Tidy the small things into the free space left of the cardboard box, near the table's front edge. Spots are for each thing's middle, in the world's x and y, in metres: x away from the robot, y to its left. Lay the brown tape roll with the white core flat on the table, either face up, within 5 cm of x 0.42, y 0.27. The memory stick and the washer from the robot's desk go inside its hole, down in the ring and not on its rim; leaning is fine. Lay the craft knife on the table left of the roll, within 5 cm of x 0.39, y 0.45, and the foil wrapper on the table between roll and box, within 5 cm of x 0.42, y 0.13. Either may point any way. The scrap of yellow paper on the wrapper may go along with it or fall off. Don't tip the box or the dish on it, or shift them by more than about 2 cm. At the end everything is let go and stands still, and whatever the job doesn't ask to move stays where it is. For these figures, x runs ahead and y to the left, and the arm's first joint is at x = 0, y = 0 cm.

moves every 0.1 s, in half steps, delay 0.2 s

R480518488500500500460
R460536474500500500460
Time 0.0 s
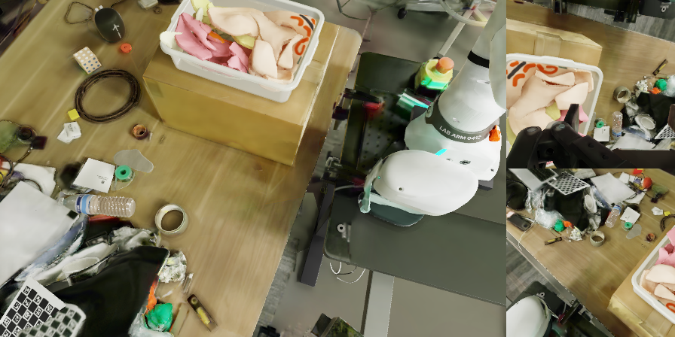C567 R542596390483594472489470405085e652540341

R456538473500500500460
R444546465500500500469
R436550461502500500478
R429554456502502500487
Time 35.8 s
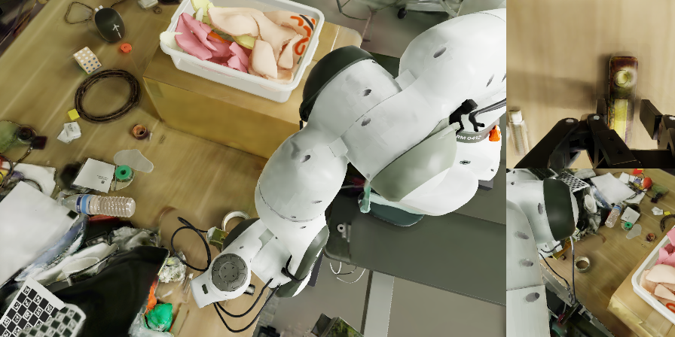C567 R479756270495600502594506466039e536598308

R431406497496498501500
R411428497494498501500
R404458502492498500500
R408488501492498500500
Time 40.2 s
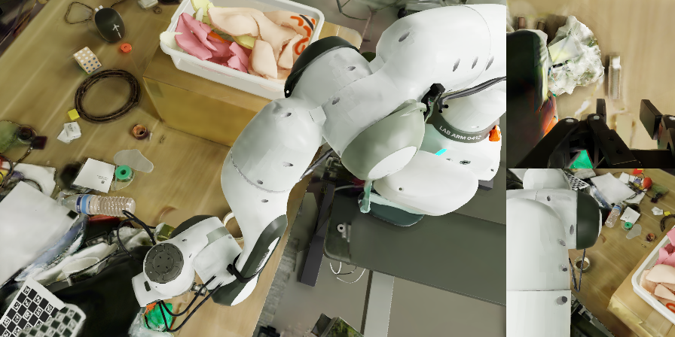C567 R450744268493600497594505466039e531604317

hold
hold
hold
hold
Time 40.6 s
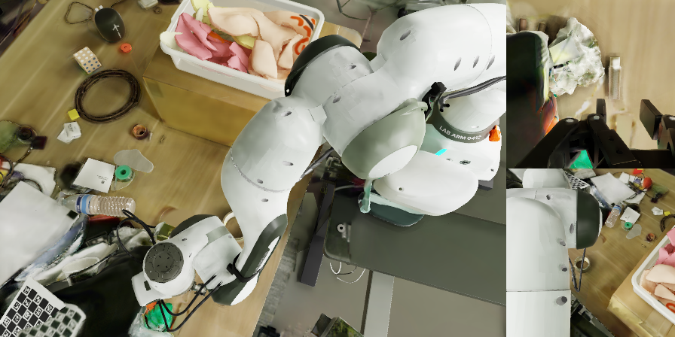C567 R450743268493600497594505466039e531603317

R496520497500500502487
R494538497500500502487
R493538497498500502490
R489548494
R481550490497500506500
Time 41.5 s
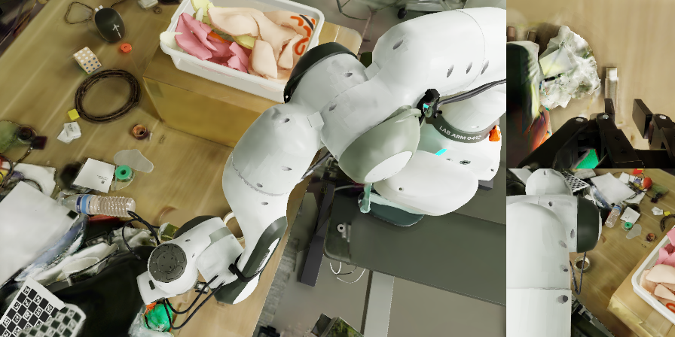C567 R451750270494600498594504466025e531608317

R478536488497500506500
R480536488497500506500
R480536488497500506500
R480532488497500506500
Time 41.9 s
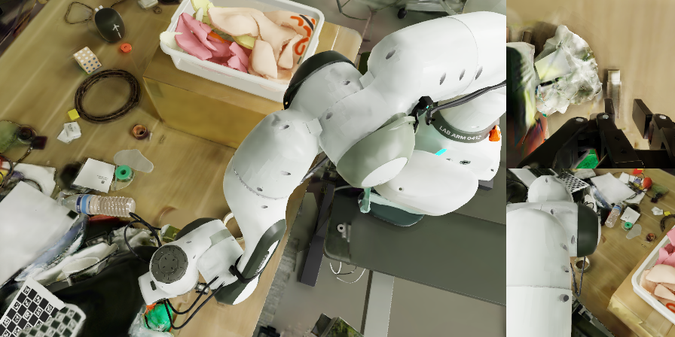C567 R451753269494600497594505466025e531612316

R482526488497498506500
R482522488497498506500
R482518488
R481516490
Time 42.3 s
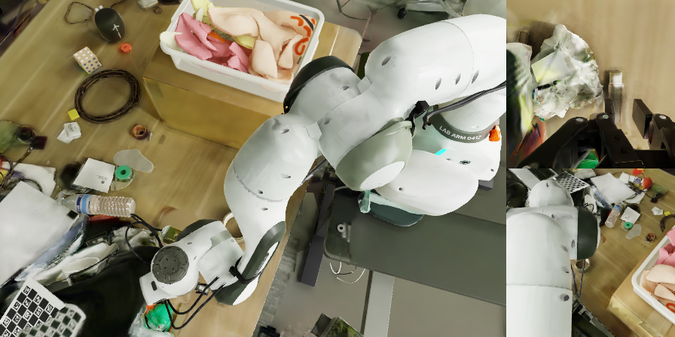C567 R451755269494600497594505466025e531615316

R483516491
R485514491
R485508493
R489502494
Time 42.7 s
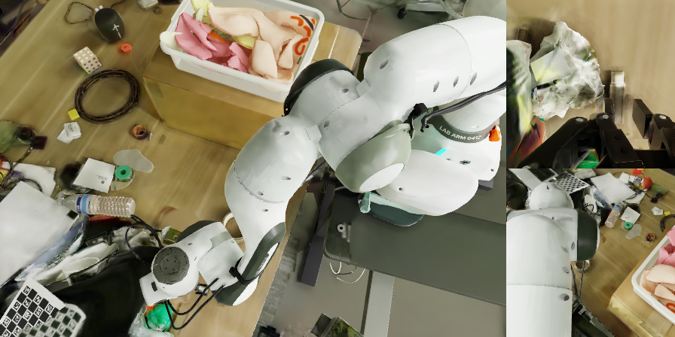C567 R450756269493600497594506466025e532616316

R500500500500500500500
hold
hold
hold
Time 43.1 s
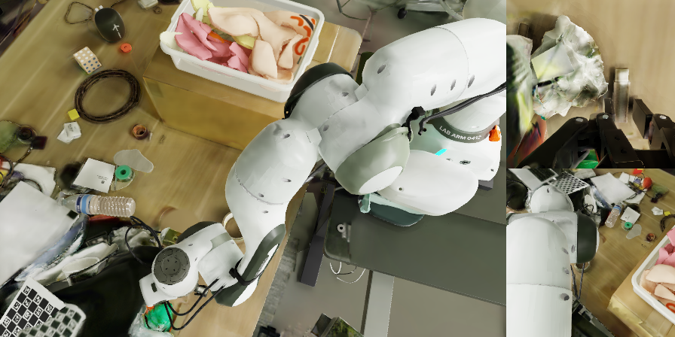C567 R449757268492600496594506466025e532618316

R502500500500500500474
R502500500500500500474
R502500502500500500477
R504494503500500500486
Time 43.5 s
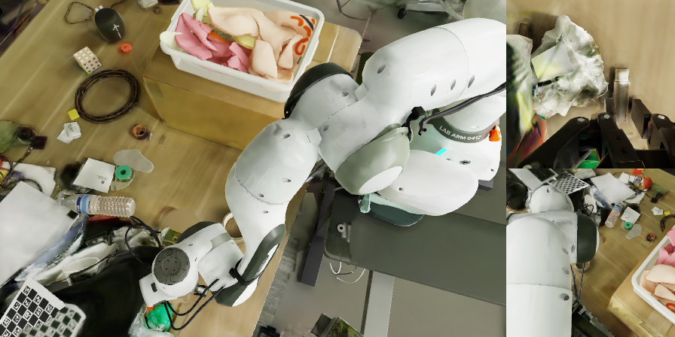C567 R449757268492600496594506466014e532618316

R504494503500500500486
R504494503500500500486
R504494503
R504494503
R506494503
R506494503
R506494503
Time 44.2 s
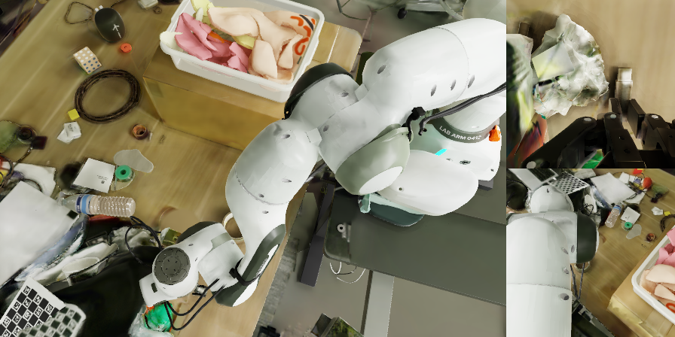C567 R449757268492600496594507466014e532618316

R506494503
R506474503
R506454503
R513420515
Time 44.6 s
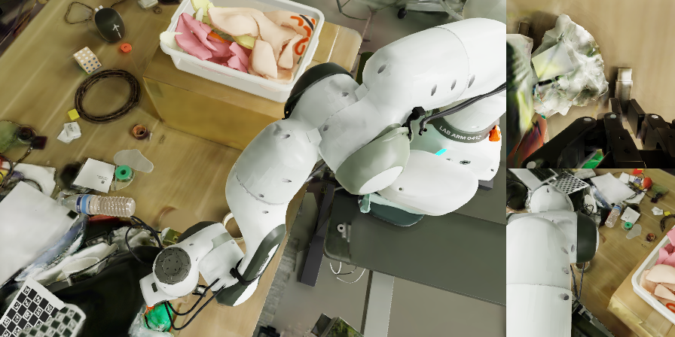C567 R449756268491600496594507467014e532615316

R523394527503502496490
R544400549503502494490
R561416564503502493490
R572438573502504490490
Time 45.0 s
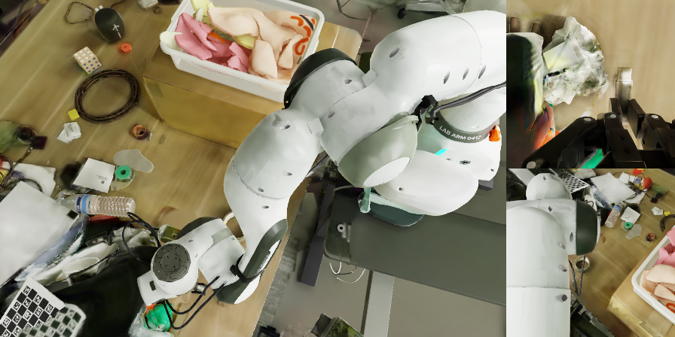C567 R451745271491600497594507468014e531604317

R579462576502504490490
R581476576501502492490
R578484574501500494490
R576488571501498494490
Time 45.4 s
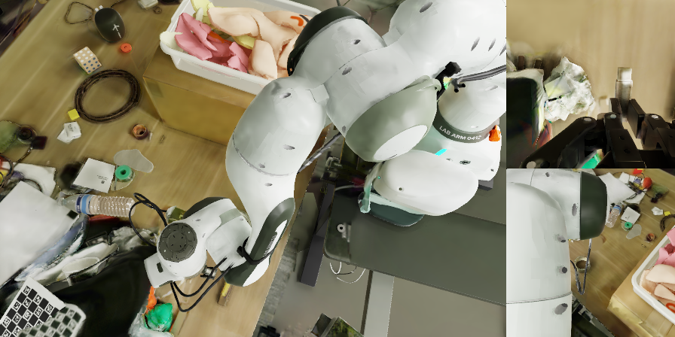C567 R459741281495600498594504466014e531592320

R574488571501498494490
R567486566
R561486562501496496490
R555484555
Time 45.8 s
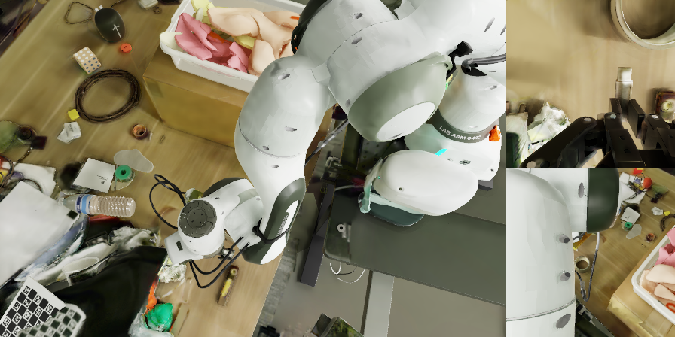C567 R471742294498600500594501465014e532585324

R548484546501496496490
R533484529
R525486521
R519488516
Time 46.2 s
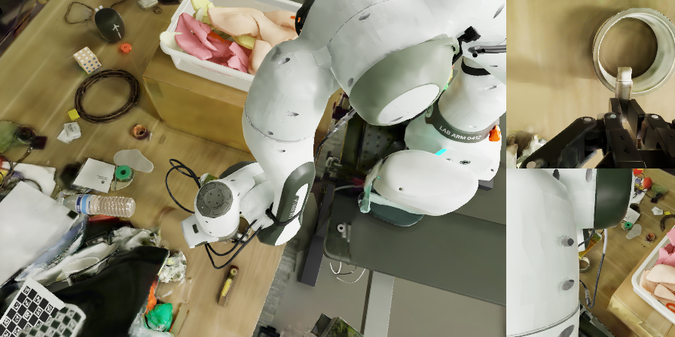C567 R478742301500600501593500464014e532581326

R517490516
R513490515
R510490512
R506490509
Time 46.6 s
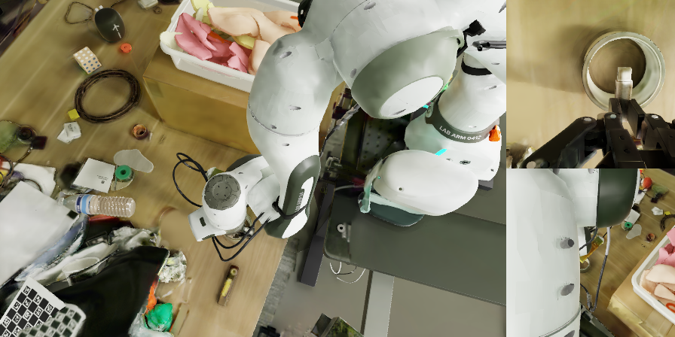C567 R482741304501600501593500464014e532579327

R507490507
R507492507
R503492505
R500492502
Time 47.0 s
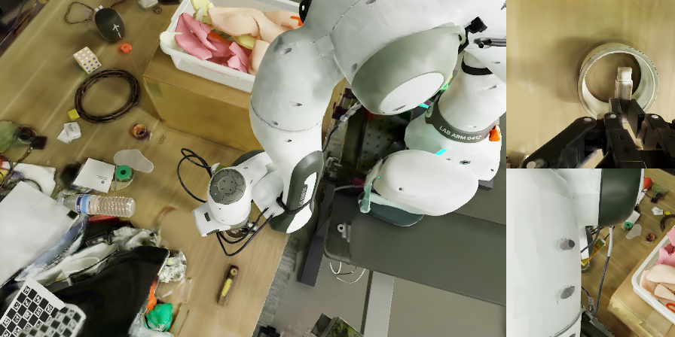C567 R484741307501600501593500464014e533578328

R496490497
R493490495
R491490492
R491492492
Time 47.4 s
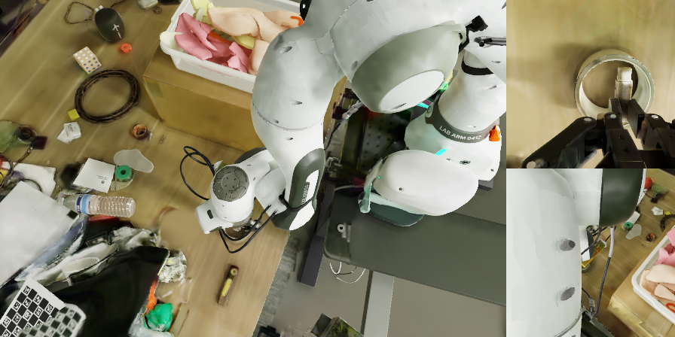C567 R485741308501600501593500464014e533578328

R491492492
R493494493
R495496493
R497498493
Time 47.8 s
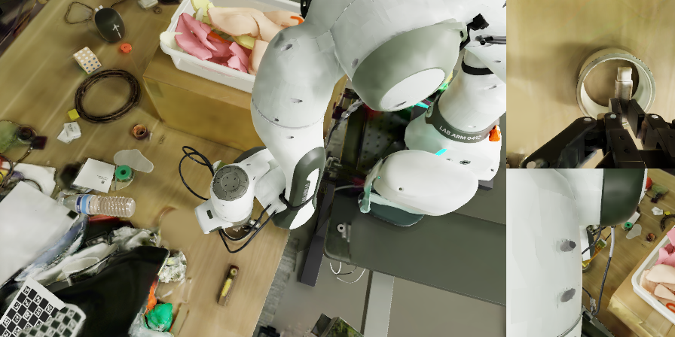C567 R484740307500600501594500466014e533577329

R499500496
hold
hold
hold
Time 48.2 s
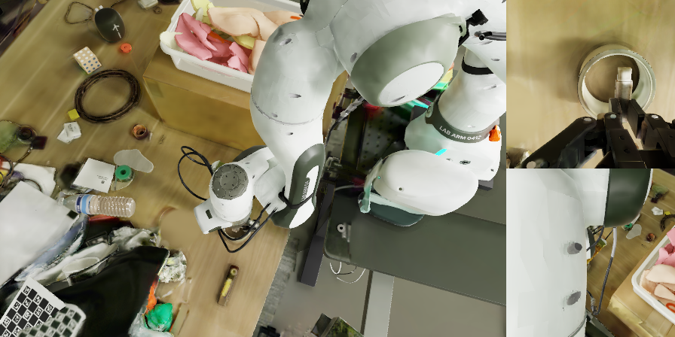C567 R484740307500600500594500466014e532578330

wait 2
R497522504
R493540505
R493554505
R493562505
R493562503
R491556502
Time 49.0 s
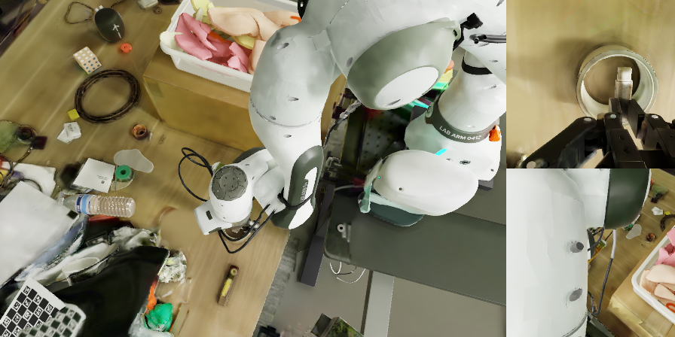C567 R484744307501600500594499466014e531581330

R489548502
R487540502
R487536502
R489534502
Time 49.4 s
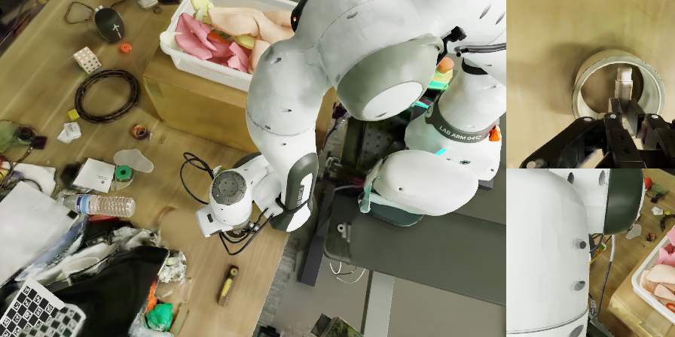C567 R484749307502600500594498466014e530585329

R490536500
R492532500
R490526500
R490520500
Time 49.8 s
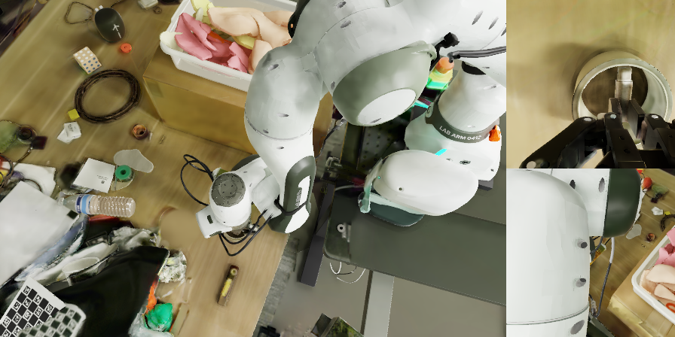C567 R484752307502600500594498466014e529588329

R490516500
R492516500
R492516500
R494514501
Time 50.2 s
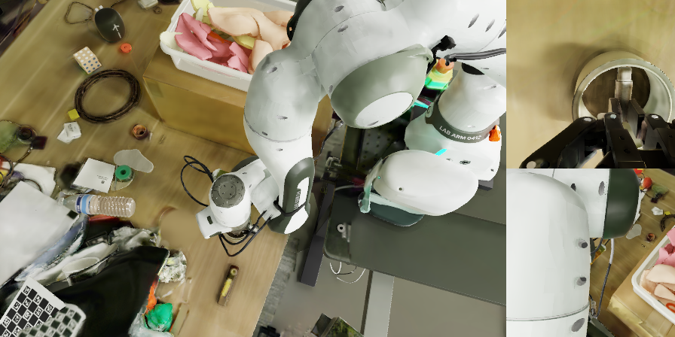C567 R484753307502600500594498466014e529589329

R496510501
R498506500
hold
hold
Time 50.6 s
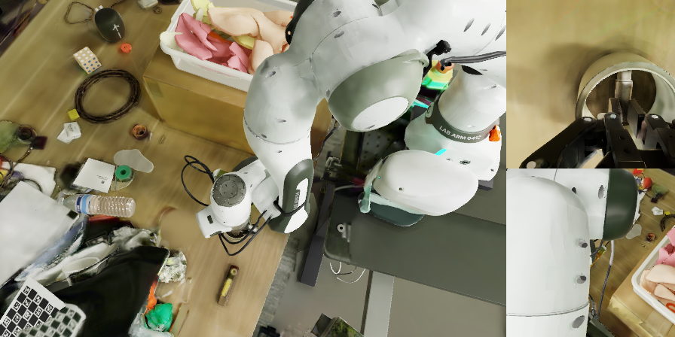C567 R483755308500600500594500466014e529590329

hold
hold
hold
hold
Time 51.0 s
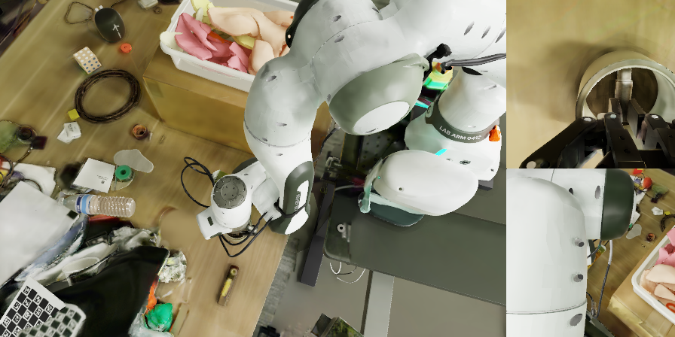C567 R483755307500600500594500466014e529591328

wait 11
R502498498500500498514
R502498498500500498509
R502498498500500498509
hold
hold
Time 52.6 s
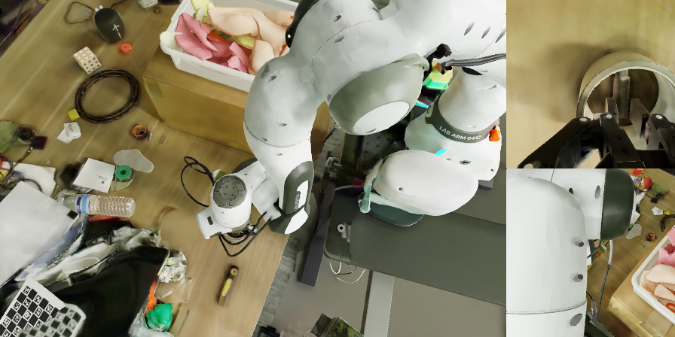C567 R483755307500600500594500466023e529591328

hold
hold
hold
hold
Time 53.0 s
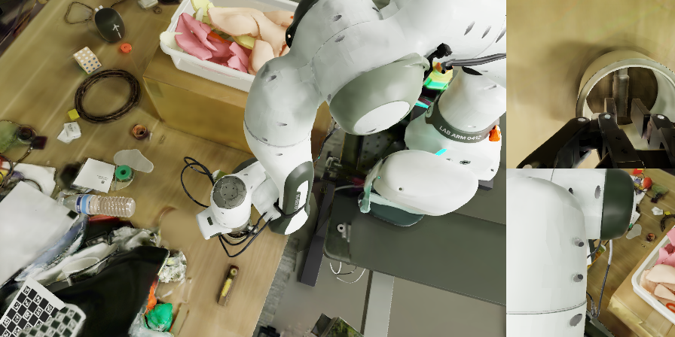C567 R483754307501600500594500466022e529591328

hold
hold
R500474502
R500448502
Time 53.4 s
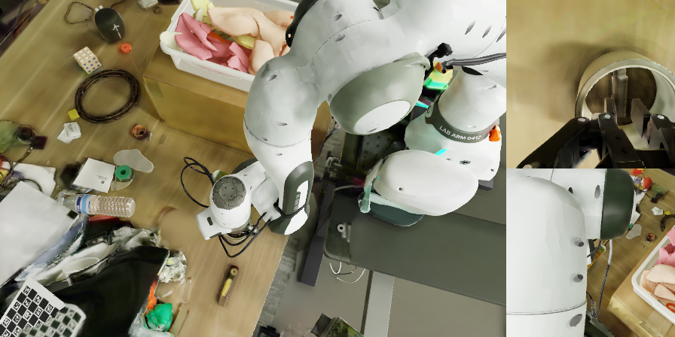C567 R483754307501600501594499466022e529590328

R502408502
R504376503
R512354502505504497500
R520342504509506494500
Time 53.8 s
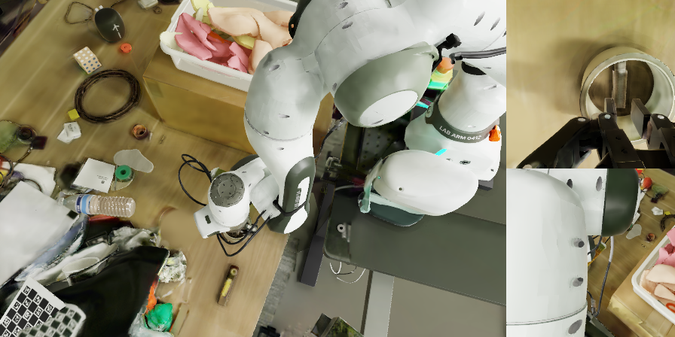C567 R482746307500600500594500466022e531582329

R531340500516508493500
R537342497518510491500
R551348489520512492500
R560354483520512492500
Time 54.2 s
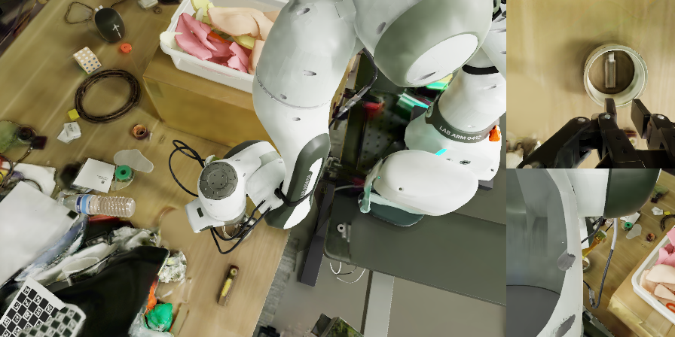C567 R483724307504600506593498463022e540565330

R580370474520512492500
R595386471520512494500
R599412470517512495500
R597434470515510495500
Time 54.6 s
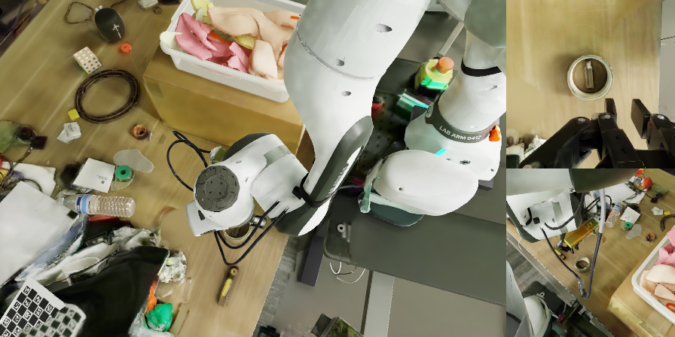C567 R493704303511598516590497457022e552550328

R589450472515510497500
R584458473513510496500
R581460470513510496500
R579460470513510498500
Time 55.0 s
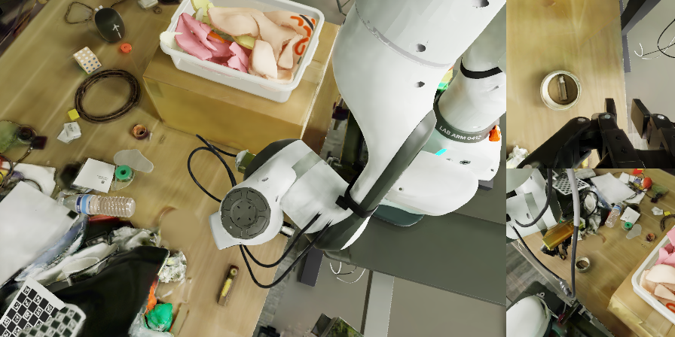C567 R508695299516596524588497453022e562542326

R581462470513510498500
R582464473513510498500
R582468475513510498500
R581476479511508498500
